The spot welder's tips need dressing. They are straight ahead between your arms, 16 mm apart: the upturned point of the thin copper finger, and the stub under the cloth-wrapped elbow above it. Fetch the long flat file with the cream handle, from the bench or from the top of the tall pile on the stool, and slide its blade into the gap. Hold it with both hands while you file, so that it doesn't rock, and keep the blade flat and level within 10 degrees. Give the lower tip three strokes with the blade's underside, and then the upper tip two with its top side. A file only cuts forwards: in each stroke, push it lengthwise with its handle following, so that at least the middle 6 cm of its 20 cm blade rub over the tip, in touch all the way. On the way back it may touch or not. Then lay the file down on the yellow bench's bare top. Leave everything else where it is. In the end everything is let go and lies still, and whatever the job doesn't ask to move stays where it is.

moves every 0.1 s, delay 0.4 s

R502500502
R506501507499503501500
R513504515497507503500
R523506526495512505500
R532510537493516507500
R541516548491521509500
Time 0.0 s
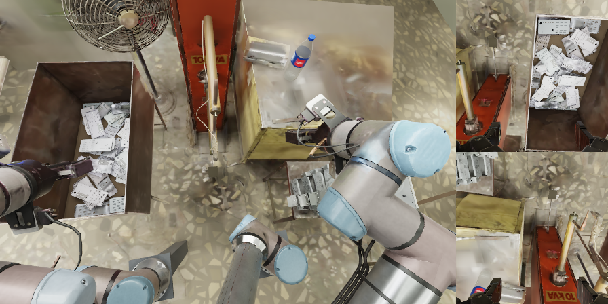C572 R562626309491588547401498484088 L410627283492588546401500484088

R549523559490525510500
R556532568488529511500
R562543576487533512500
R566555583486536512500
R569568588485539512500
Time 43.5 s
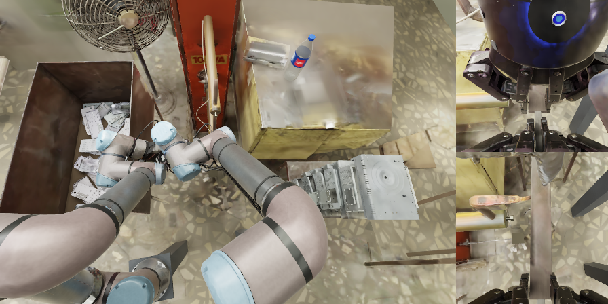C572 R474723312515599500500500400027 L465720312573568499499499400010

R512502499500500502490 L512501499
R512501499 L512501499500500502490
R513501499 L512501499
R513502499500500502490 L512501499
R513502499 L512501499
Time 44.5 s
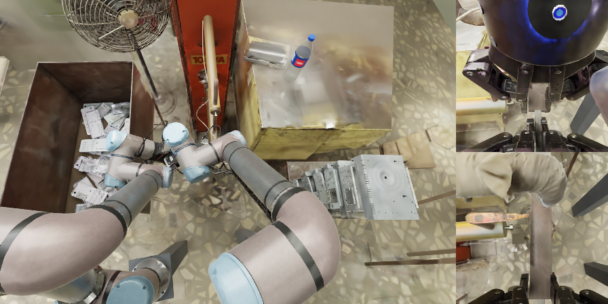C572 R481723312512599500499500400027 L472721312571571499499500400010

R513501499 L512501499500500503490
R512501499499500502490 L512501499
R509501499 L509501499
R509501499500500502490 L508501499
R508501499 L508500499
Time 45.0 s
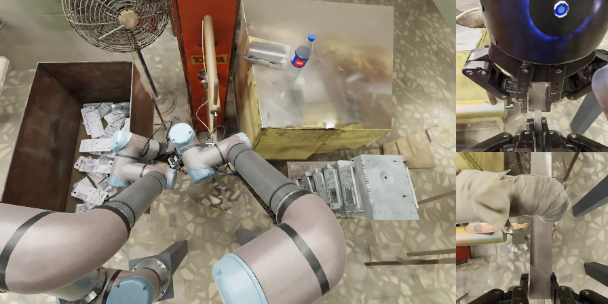C572 R484723312510599500499500400027 L475722312570572499499500400010

R508501499 L507500499501500502490
R508501499500500502490 L507500499
R507501499 L507500499
R507501499 L507500499
R507501499 L506500500500500502490
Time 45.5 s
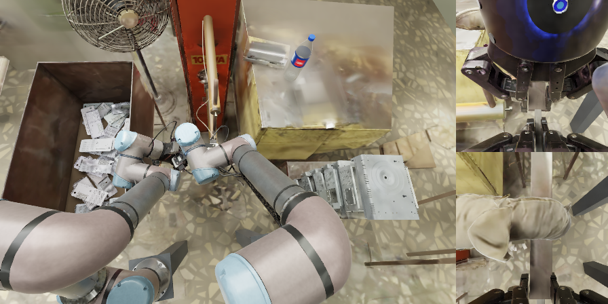C572 R487724312509600500499500400027 L478722312568573499499499400010

R506501500500501502490 L506500500
R506500500 L505500500
R505500500 L505500500
R505500500 L505499500
R505500500 L505499500
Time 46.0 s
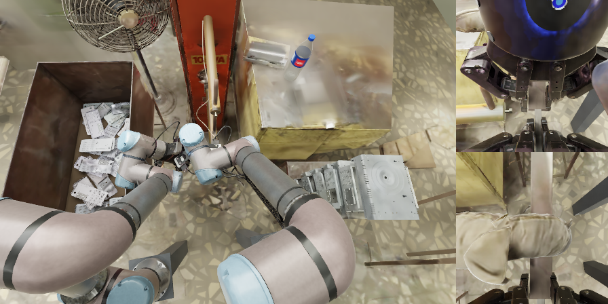C572 R489724312507600500500500400027 L480722312567574499499500400010

R505500500 L504499499
R503498500 L503498499
R502495499 L501496499
R501495499 L501496499
R501496499 L500496499
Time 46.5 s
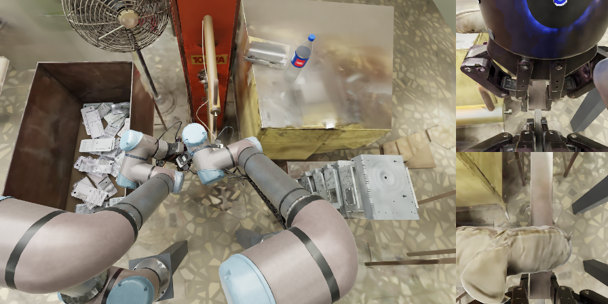C572 R490724312506600500499500400027 L481723312566575499499500400010

R500497499 L500497499
R500498500
hold
hold
hold
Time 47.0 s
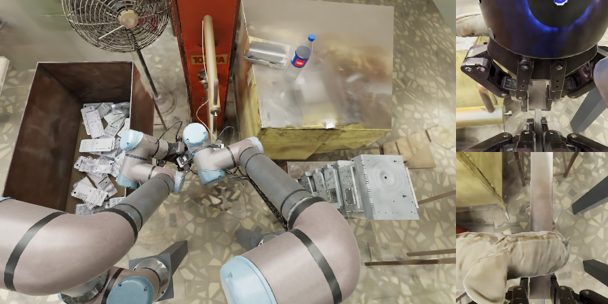C572 R491723312506600500499500400027 L482722312566575499499500400010

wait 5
R494500500 L494500500
R489500500 L488500500
R483500501500500499490 L482500500
R479501501500499498490 L478501500500500498490
R477501501 L476501501
R476501501500499497490 L476500501
R479501501 L478500501500500497490
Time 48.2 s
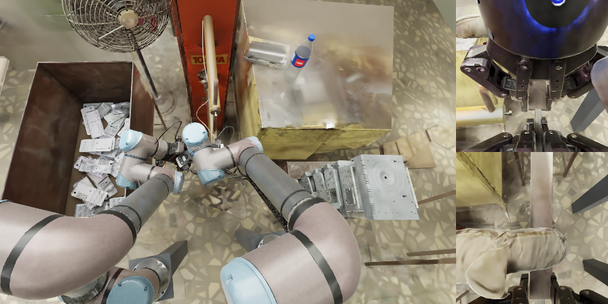C572 R490723312506600500499500400027 L481721312566575499499500400010

R479501500500500497490 L478500501
R479501500500500497490 L478500501500500497490
R478501500500500497490 L477500500500500497490
R477502500500500497490 L477500501500500497490
R476502500500500497490 L476500501500500497490
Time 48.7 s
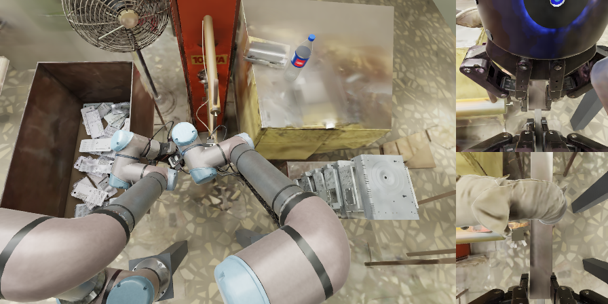C572 R483722312508600500499500400027 L474721312567574500499500400010

R476502500500500497490 L476500501499500497490
R479502500 L478500501
R485500500500500497490 L484499501499500497490
R491498500 L490497501
R496497500500500497490 L495496501500500497490
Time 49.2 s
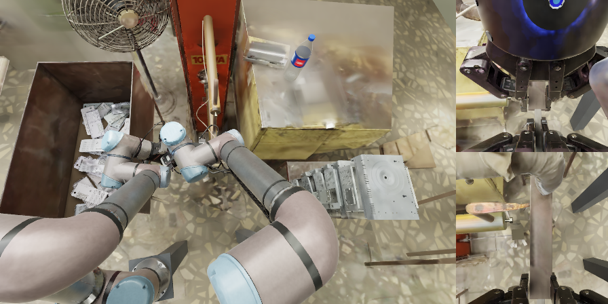C572 R476722312510599500499500400027 L467721312569572500499500400010

R499496500500500497490 L498496501500500497490
R500495500500500497490 L499496501500500497490
R500494500500500497490 L500496501
R502495500 L502497500
R504496500 L503498500500500498490
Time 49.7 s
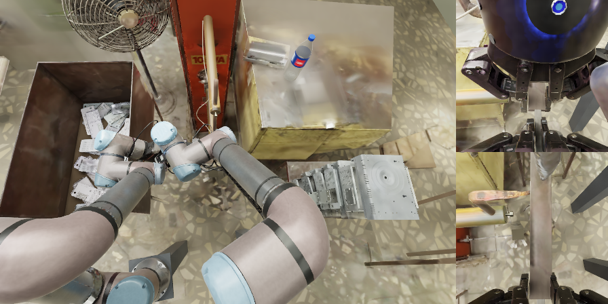C572 R472722312513599500499500400027 L463720312571570499499500400010

R505497500 L505499500
R507497500 L506499500
R510498500500500499490 L509500500
R512498500 L511500500
R513498500500500498490 L513501500500500499490
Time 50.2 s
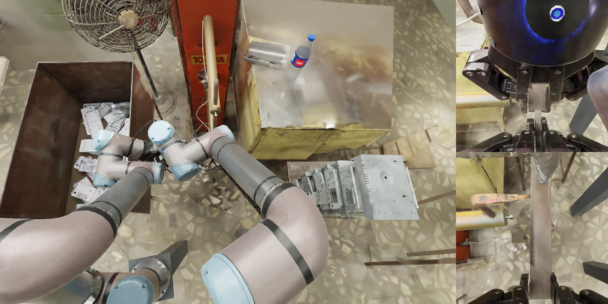C572 R472721312515599500499500400027 L463719312573568499499500400010

R514498500 L514501500
R515498500 L514501500
R515498500 L514501500500500498490
R515498500500500498490 L514501500
R515498500 L514501500
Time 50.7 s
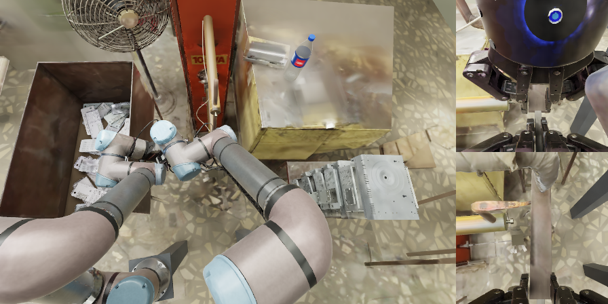C572 R475720312516599500499500400027 L466718312574567499499500400010

R515498500 L514501500
R515499500 L515501499499500499491
R515499500500499498490 L515502499
R515499500 L515502499
R515499500 L515502499499500498490
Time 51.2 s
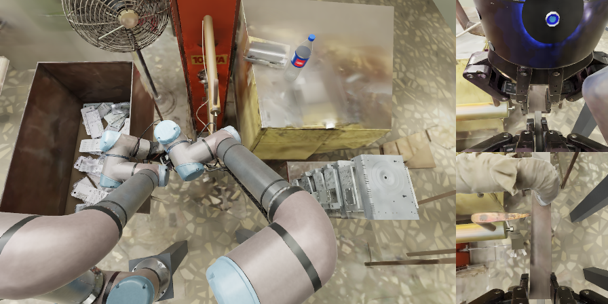C572 R479720312518598499499500400027 L470718312575566500499501400010

R515499500 L515502499
R515499500 L515502500
R515499500501500499490 L515502500
R515498500 L514502500
R515498500 L514501500500500499490
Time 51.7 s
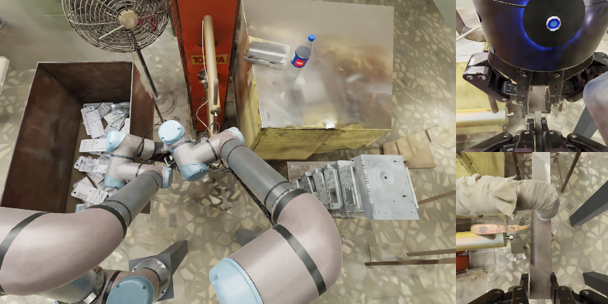C572 R483720312520598499499499400027 L474718312575566499499500400010

R515498500500500498490 L514502500
R515499500 L514502500500500498490
R511502500 L510504500
R507505500500500500490 L507506500499500500490
R498506500 L497506500
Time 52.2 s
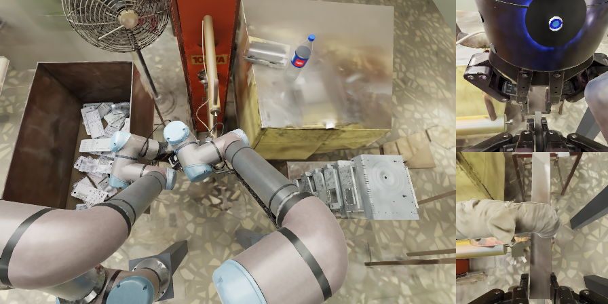C572 R488719312521598500499500400027 L479717312576564499499500400010

R490505500501500502490 L489506500499500503490
R483505500500500503490 L483506500500500503490
R478504500500500503490 L478506500500500504490
R476502501500500503490 L475505500500500504490
R475502501500500503490 L474504501500500503490
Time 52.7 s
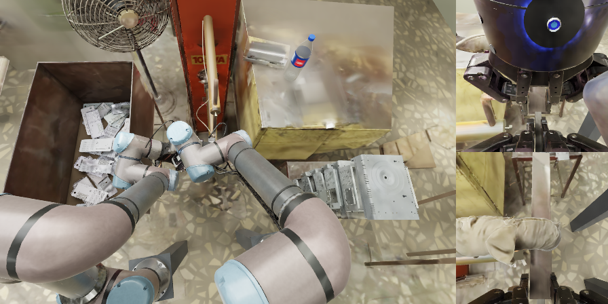C572 R491720312521598499499500400027 L482718312577564499499500400010

R477501501500500503490 L477504500500500503490
R477502501500500503490 L477504500
R477502501500500503490 L477505500500500503490
R476503501501500503490 L476506501500500503490
R475503501501500503490 L475506501500500504490
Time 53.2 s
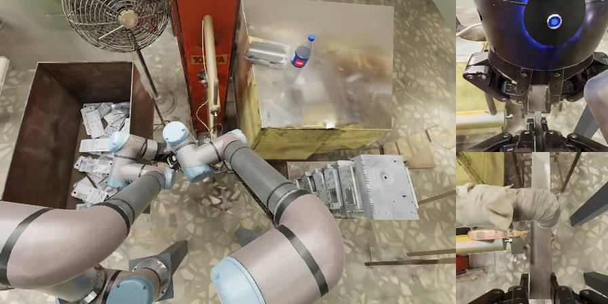C572 R486721312519598499499500400027 L476719312575566499499500400010

R474503501501500503490 L474506501500499504490
R474503501500499503490 L474506501499499504490
R476502501500499503490 L476505500499499503490
R483500501 L482503500
R489498500500500500490 L488501500500500500490
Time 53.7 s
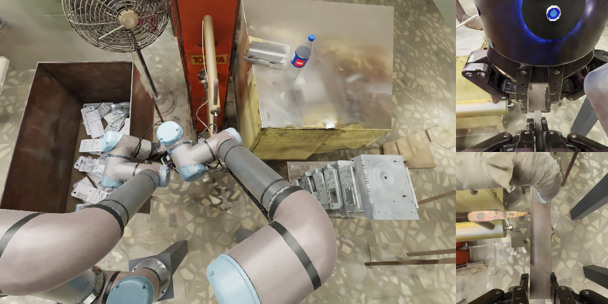C572 R479722312516599499499500400027 L470720312574568499499500400010

R494496500 L493499500
R497495500 L497498500500500498490
R499494501500500498490 L499497501
R500493501500500497490 L499496501500500498490
R502494501 L501497501
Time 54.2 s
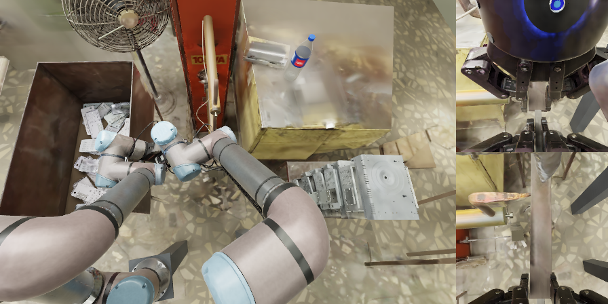C572 R472722312513599500499500400027 L463721312572570500499500400010

R504495501 L503498501
R505497501 L505499500500500499490
R507497501 L506500500
R509497500 L509500500
R511497500501500499490 L511500500499500498490
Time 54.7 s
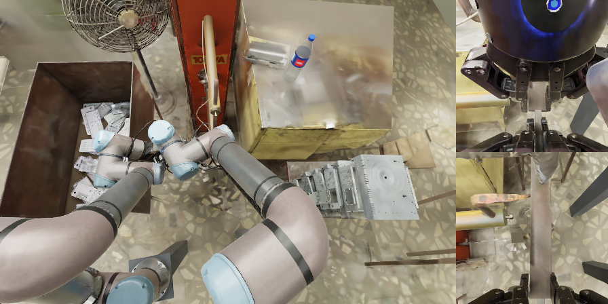C572 R472720312515599499499499400027 L463719312573568500499500400010

R513498500 L512500500
R514498500 L513501500
R515498500500500498490 L514501500
R515498500 L514501500
R515498500 L514501500500500499490
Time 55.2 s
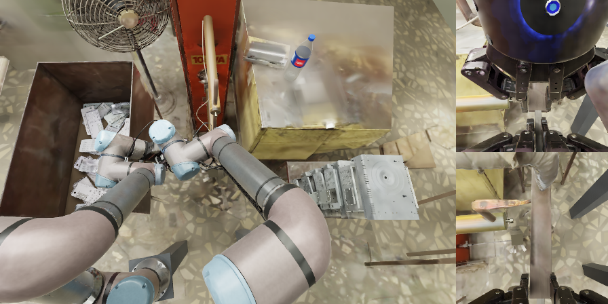C572 R474720312516599499499499400027 L465719312574568500499501400010

R515498500 L515502499
R515498500500499498490 L515502499
R515498500 L515502499500500498490
R515498500 L515502499
R515498500 L514502499
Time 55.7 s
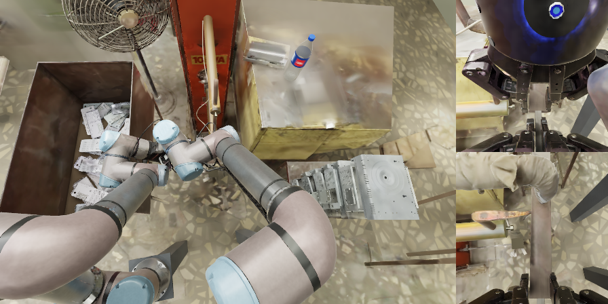C572 R479719312518598499499500400027 L469718312575567500499500400010

R515498500 L514502499
R514498500501500499490 L514502500
R512499500 L511502500
R511499500 L510502500499500499490
R510499500 L509502500
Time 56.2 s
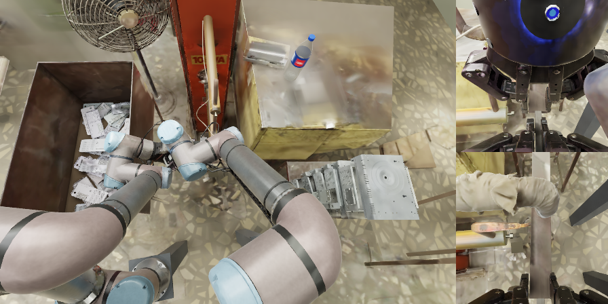C572 R483719312519598499499499400027 L474718312576565500499501400010

R509499500 L509502500
R509499500500500499490 L509502500
R509499500 L508502500
R509499500 L508503500
R508499500 L507503500500500499490
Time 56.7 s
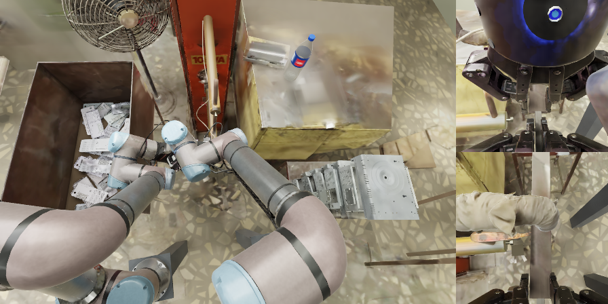C572 R487719312520598500499500400027 L477718312576565500499501400010

R507499500 L507503499
R507499500 L506503500
R506499500501500499490 L505503500
R506499500 L505502500
R505499500 L504502500
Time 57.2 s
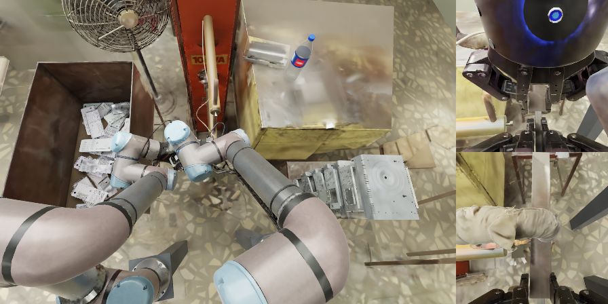C572 R489719312521598499499500400027 L480718312577564500499500400010

R505499500 L504502500
R504499500 L503502500
R503500500 L502503500
R502501500 L501504500
R501502500 L500505500
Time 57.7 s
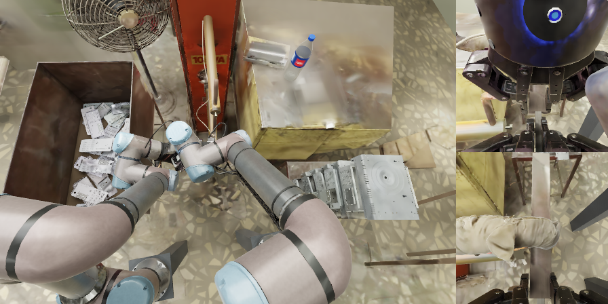C572 R491719312521598500499500400027 L481718312577564500499501400010

R500503500 L499505500
R500504500 L499505499
R499504500 L499506499
R499505500500499501490 L499505499
R500504500 L499505499
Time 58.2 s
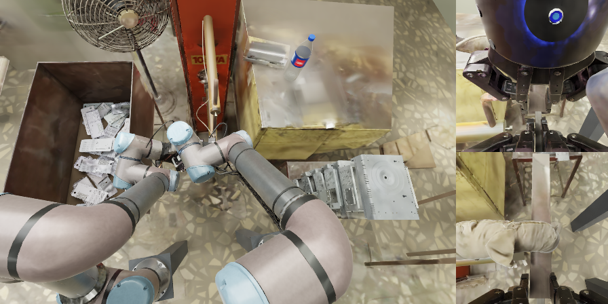C572 R491719312522598500499500400027 L482718312577564500499501400010

R500503500 L499504499
R500502500 L499503500
L499503500
L499502500
L499502500
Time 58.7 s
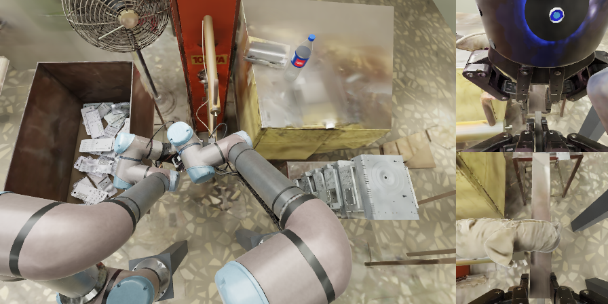C572 R491720312521598500499501400027 L482718312577564500499501400010

L500502500
hold
hold
hold
hold
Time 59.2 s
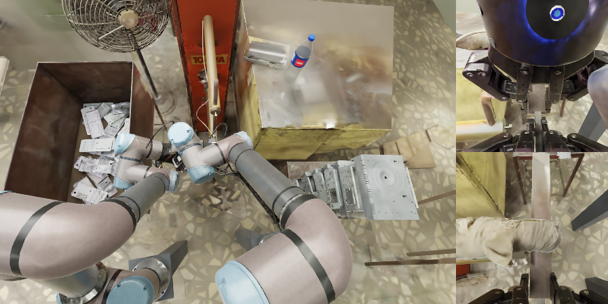C572 R491720312521598500500501400027 L482719312577564500499501400010

L499501500499500501524
L499501500499500501524
L499501500500500501524
L499501500500500501524
L500500501500500500522
L500499501500500500506
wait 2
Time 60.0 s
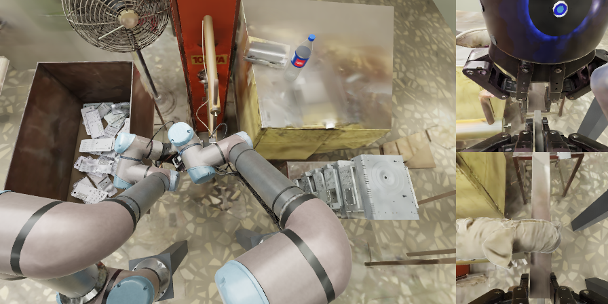C572 R491720312521598500499501400026 L482719312577564499499500400020

hold
hold
hold
hold
hold
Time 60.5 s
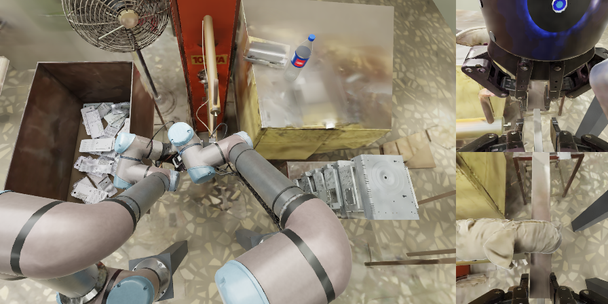C572 R492720312521598500499501400026 L482720312577564499499499400034

L496496500
L492493500
L487489500
L484487500
L483486500
L482486499
L482485500
L482485500
L482485500
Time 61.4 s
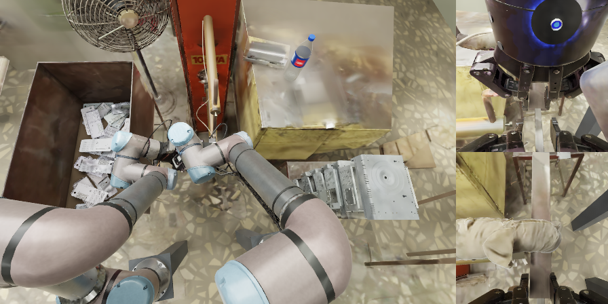C572 R491720312521598500499500400026 L479717312577564499499500400034

L482485500
R500500495 L482485500
R500500489 L481485500
R500500483 L481485500
R500501479 L481485500
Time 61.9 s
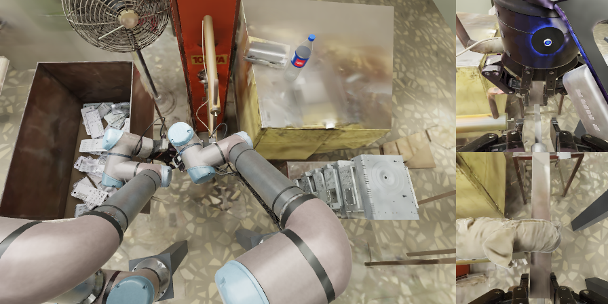C572 R491720312521598500499500400026 L474713312577564499499500400034

R500501477 L482485500
R500501477 L482485500
R500500476 L482485500
R500499477 L482485500
R500499482 L486489500
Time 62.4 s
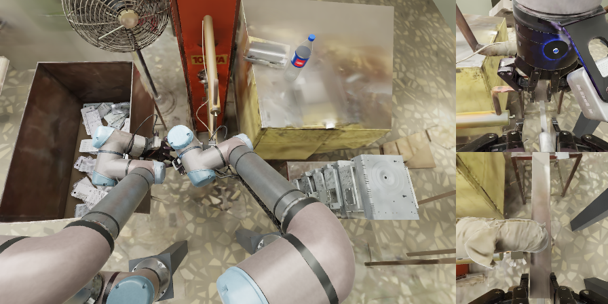C572 R491720309521598501500501400026 L468708312577564499499500400034

R500499483 L487489500
R500499483 L488490500
R500499484 L488491500
R500499484 L488491500
R500499485 L489492500
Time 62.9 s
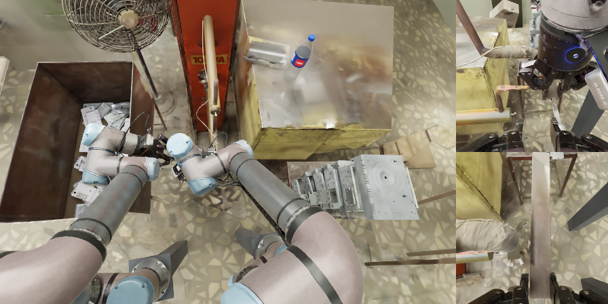C572 R491720302521598501500501400026 L463704312577564499499500400034

R500499486 L490492500
R500499487 L491493500
R500499488 L491493500
R500499489 L492494499
R500500490 L492495499
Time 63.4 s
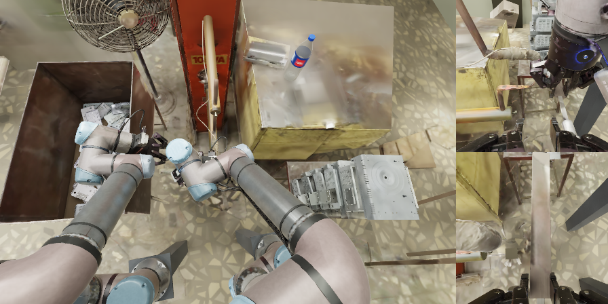C572 R491719298521598501500501400026 L460701312577564499499500400034

R500500490 L493495500
R500500491 L494496500
R501500492 L494496500
R501500493 L495497500
R501500494 L496497500
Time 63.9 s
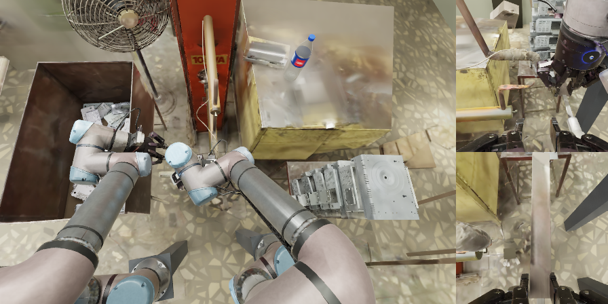C572 R491719295521598501500501400026 L457699312577564499499500400034

R500500494 L496498500
R500500494 L496498500
R500500494 L496498500
R500500494 L496498500
R500500495 L496498500
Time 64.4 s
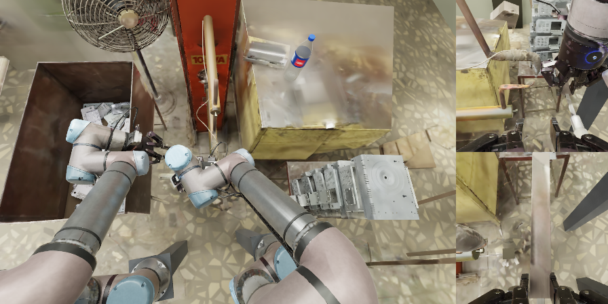C572 R491718293521598501500501400026 L456697312577564499499500400034

R500500495 L496498500
R500500495 L497498500
R500501495 L497498500
R501501494 L497498500
R501501494 L496498500
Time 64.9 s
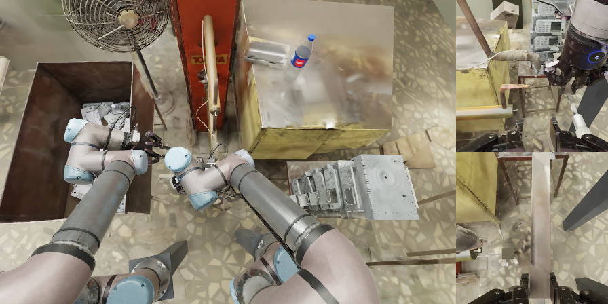C572 R491718291521598501500501400026 L455696312577564499499500400034

R501500495 L497498500
R500500496 L497499500
R500500498
R500501498
hold
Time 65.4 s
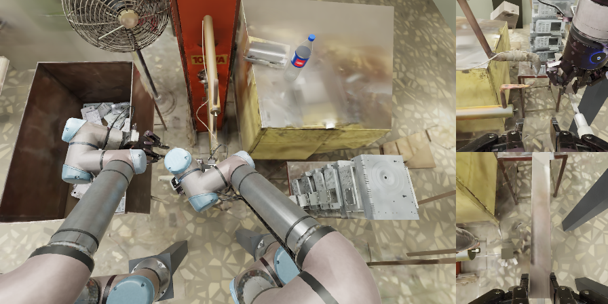C572 R491718290521598501500501400026 L454696312577564499499500400034

hold
R506496500
R521482503
R543463505
R568444505
R590430499
R603425489
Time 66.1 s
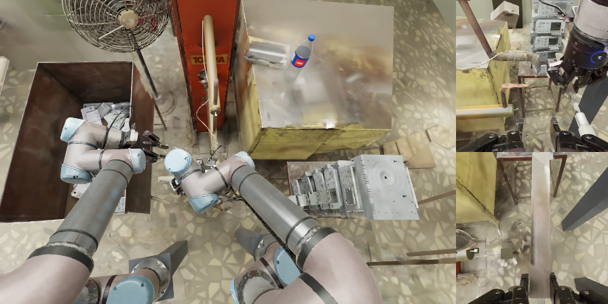C572 R491718290521598501500501400026 L453695313577564499499500400034

R583442487
R582446478
R576454471
R569459468
R556469471
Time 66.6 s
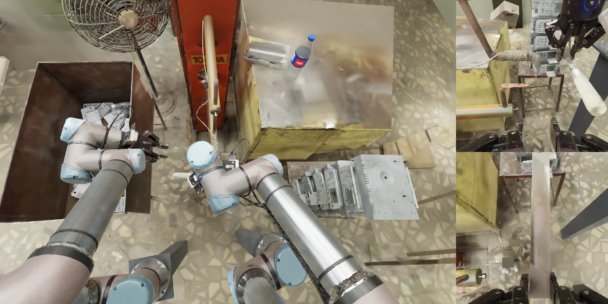C572 R508704291521598500500500400026 L453695312577564499499500400034

R538480479
R522489487
R512494493
R506497496
R503499498
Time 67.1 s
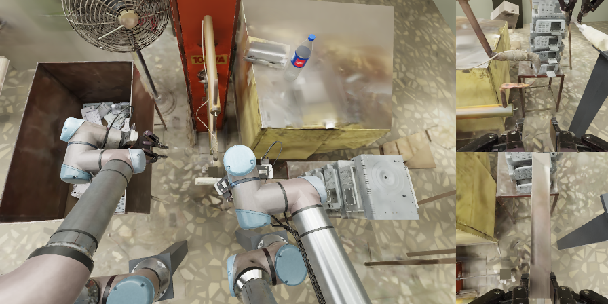C572 R532688283520598501500501400026 L453695312577564499499500400034

R502500499
hold
hold
hold
hold
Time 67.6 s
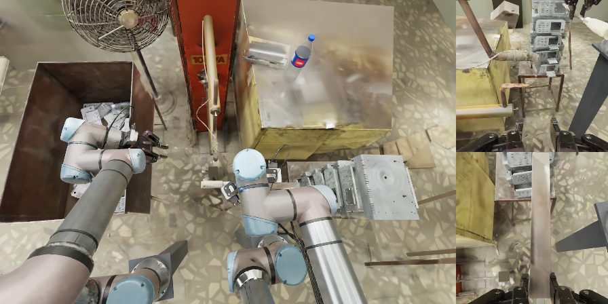C572 R537686280521598501500501400026 L453695313577564499499500400034

R500499504
R502497515
R505494531
R509490552
R515489574500500501490
R523491595
R533495615
R544503632
R538505606
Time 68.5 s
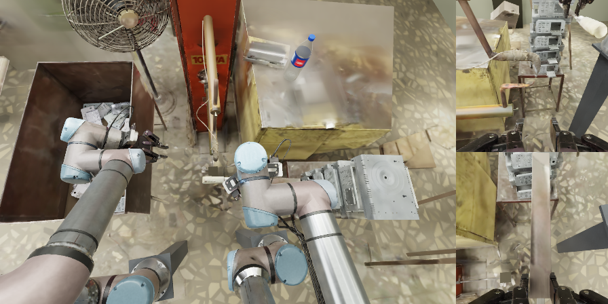C572 R539685286521598500499500400026 L453695313577564499499500400034

R548514614
R561525621
R551522598
R567534609
R581548614
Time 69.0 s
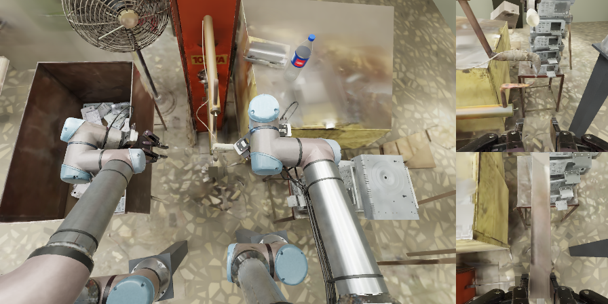C572 R547683315520598500499500400026 L453695313577564499499500400034

R568541591
R583555597
R563543570
R579557576
R593572579
